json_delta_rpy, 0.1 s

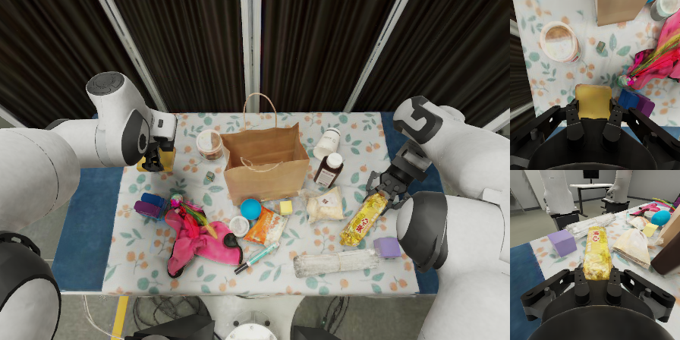R 474 -326 25, -70 48 -53, 57 82 0, 40. L 532 312 122, 0 0 -100, -100 -8 0, 54. Camera 201 -14 879, 39 6 -92, 10 -99 -2

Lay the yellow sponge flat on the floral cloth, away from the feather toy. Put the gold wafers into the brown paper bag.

{"right": {"position": {"x": -0.2, "y": 0.7, "z": 0.4}, "rotation": {"roll": 1.3, "pitch": 1.8, "yaw": 0.2}}, "left": {"position": {"x": 5.9, "y": 1.3, "z": -0.7}, "rotation": {"roll": -0.1, "pitch": 0.0, "yaw": 0.2}, "grip": 0.51}}
